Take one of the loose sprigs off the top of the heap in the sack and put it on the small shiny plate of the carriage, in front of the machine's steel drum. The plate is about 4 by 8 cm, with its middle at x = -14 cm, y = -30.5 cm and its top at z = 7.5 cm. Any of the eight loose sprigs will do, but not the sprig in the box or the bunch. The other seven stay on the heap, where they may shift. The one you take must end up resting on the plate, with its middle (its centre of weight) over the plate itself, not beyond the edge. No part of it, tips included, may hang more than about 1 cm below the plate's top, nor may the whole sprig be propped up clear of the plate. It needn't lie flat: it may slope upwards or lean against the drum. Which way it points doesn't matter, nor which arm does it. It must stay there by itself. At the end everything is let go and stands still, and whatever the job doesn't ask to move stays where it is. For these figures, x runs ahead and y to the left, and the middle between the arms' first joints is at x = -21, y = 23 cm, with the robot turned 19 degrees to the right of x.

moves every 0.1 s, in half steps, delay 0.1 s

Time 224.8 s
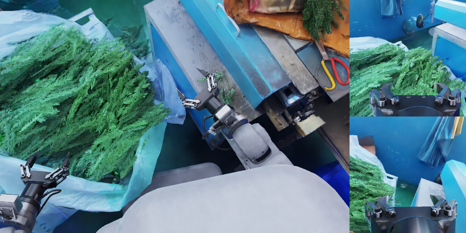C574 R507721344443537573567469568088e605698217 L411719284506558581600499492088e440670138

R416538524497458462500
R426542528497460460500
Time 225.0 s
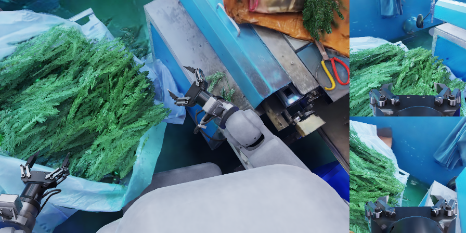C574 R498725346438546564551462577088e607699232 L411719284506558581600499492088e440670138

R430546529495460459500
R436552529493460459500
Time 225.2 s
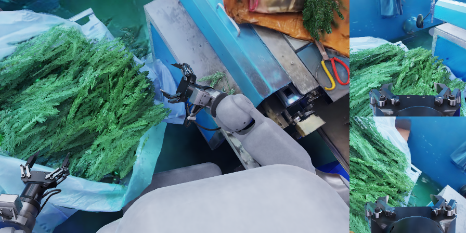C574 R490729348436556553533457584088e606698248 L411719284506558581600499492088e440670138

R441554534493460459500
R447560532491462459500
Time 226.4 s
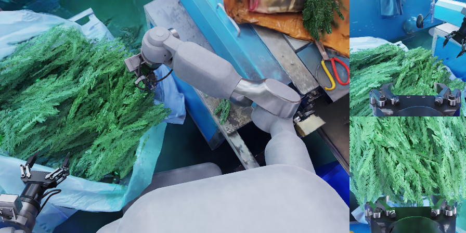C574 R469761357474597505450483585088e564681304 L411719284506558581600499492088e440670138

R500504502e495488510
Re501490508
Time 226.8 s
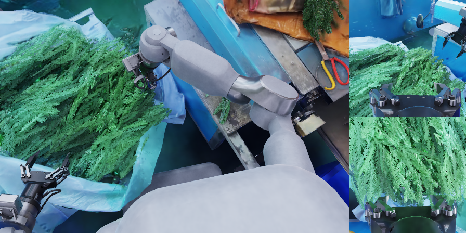C574 R469761358476597504449484584088e563679305 L411719284506558581600499492088e440670138

hold
hold
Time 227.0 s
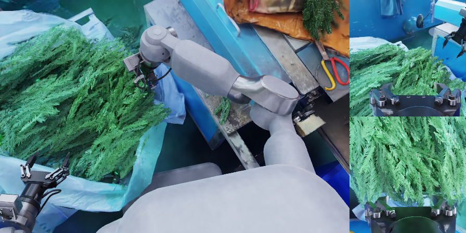C574 R470761358476597504449484584088e563679305 L411719284506558581600499492088e440670138

hold
R494512498500500500487
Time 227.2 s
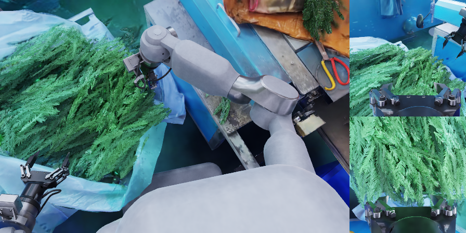C574 R470761358476597504449484584088e563679305 L411719284506558581600499492088e440670138

R486522495500502500487
R477540488498504498491
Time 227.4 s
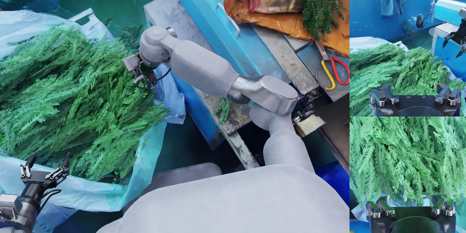C574 R469762358476597504449484585081e562679305 L411719284506558581600499492088e440670138

R471552486500506498500
R465568485500508498500
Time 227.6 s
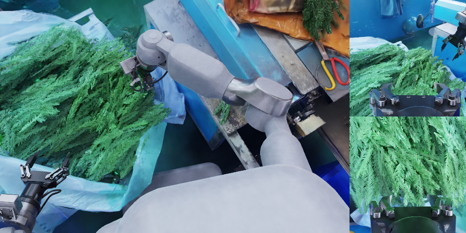C574 R466766357476597505450484585076e559681304 L411719284506558581600499492088e440670138

R465578485500508498500e449516486
R471572488498508498500e451512488
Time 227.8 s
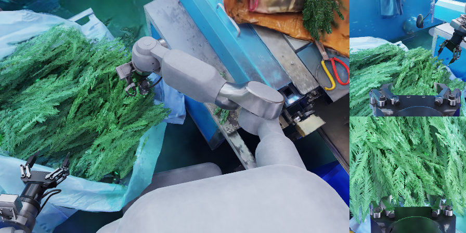C574 R461773355476597506453483587076e554683303 L411719284506558581600499492088e440670138

R482562495498506498500
R490548499
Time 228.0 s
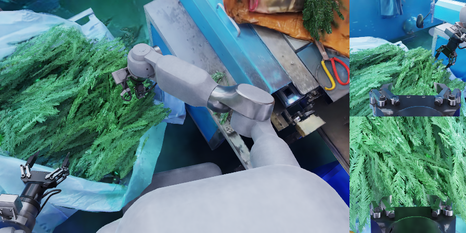C574 R458780354477597506455484588076e549684302 L411719284506558581600499492088e440670138

R494540498
R498526500
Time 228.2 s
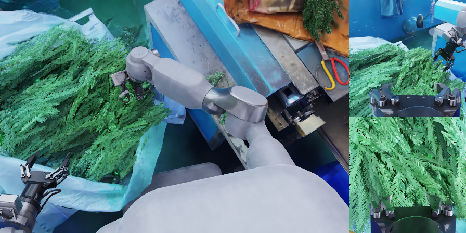C574 R457784354477597506455484588076e546685300 L411719284506558581600499492088e440670138

R500518498
R502508500
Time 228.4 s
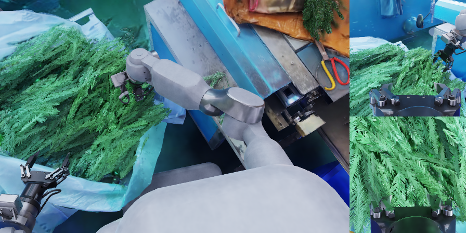C574 R457786354477597506456484588076e545685300 L411719284506558581600499492088e440670138

R500504498
hold
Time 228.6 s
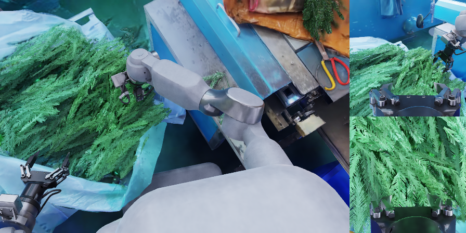C574 R457787354477597506456484588076e544686300 L411719284506558581600499492088e440670138

hold
hold
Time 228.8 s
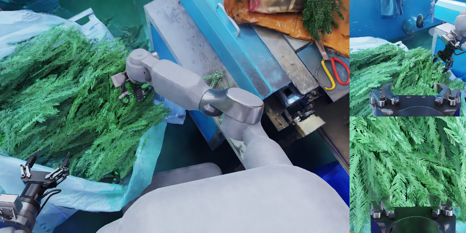C574 R457787354477597506456484588076e544686300 L411719284506558581600499492088e440670138

hold
R500504502
R500508502
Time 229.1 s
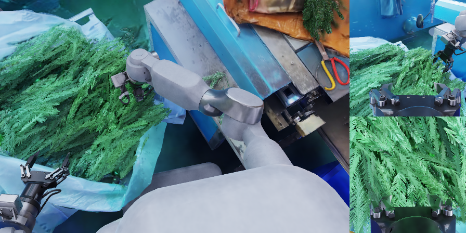C574 R457787354477597506455484588076e544686300 L411719284506558581600499492088e440670138

R500510502
R500510502
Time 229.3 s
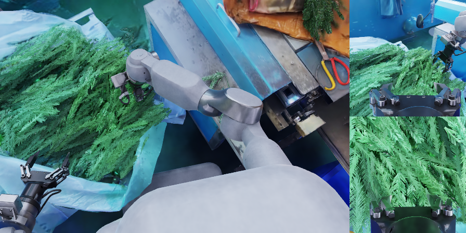C574 R456788354477597506455484588076e543686300 L411719284506558581600499492088e440670138

R498510502
R498510502
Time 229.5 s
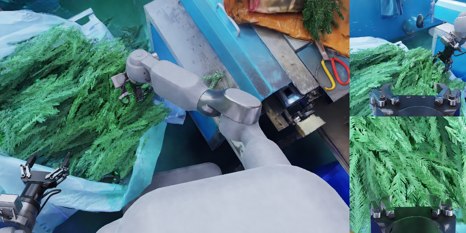C574 R456789354477597506455484588076e543686299 L411719284506558581600499492088e440670138

R500510502
R500510500e496492506
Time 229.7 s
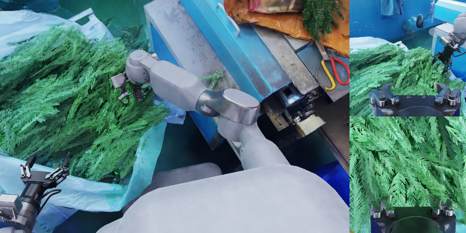C574 R456790355477597506455484588076e542686299 L411719284506558581600499492088e440670138

R500508500e495490508
R500506506502502498500
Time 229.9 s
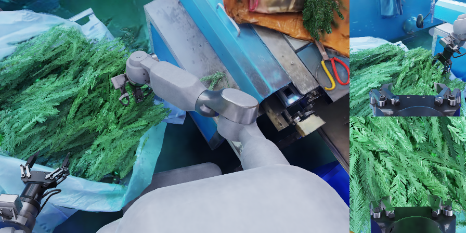C574 R456791354477597506455484588076e541685299 L411719284506558581600499492088e440670138

R500506506
R498508502
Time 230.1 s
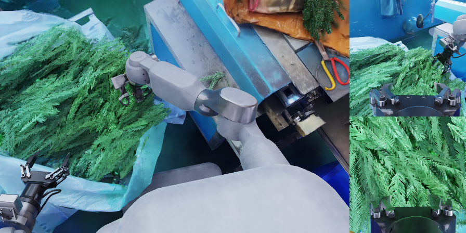C574 R456791355478597506456484588076e541685300 L411719284506558581600499492088e440670138

R500510502
R500500500
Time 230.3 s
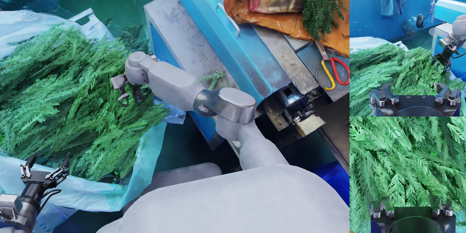C574 R455792355478597506456484588075e540684300 L411719284506558581600499492088e440670138

hold
R500498498
